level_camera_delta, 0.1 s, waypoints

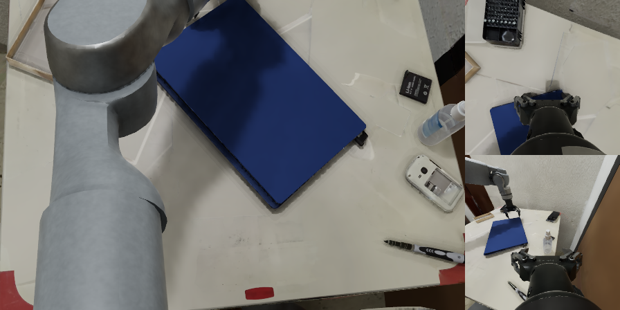R 509 699 237, -30 58 76, 93 2 36, 102. L 99 847 559, -4 100 8, 89 0 46, 94. Camera 858, 14 94 31, 99 -15 0

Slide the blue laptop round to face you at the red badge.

L494504488499500500498
